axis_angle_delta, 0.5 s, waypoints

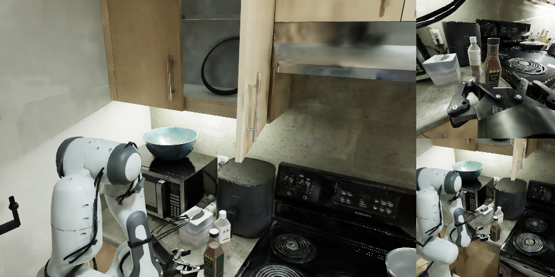R 446 -78 129, 88 -44 -17, -45 -89 -1, 89. Camera -381 -558 965, 83 44 -35, 46 -89 0

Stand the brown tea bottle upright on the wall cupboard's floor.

position: 7.4 -4.0 -3.5; rotation: -0.57 0.74 -0.35 0.7
